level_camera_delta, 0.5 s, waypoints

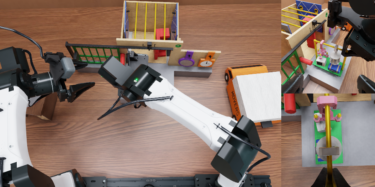R -14 724 284, 3 90 44, 100 1 -7, 7. L -157 627 275, 86 34 37, 40 -1 -92, 60. Camera 893, 0 94 33, 100 0 0

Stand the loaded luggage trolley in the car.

R505509545500501498493 L500500500
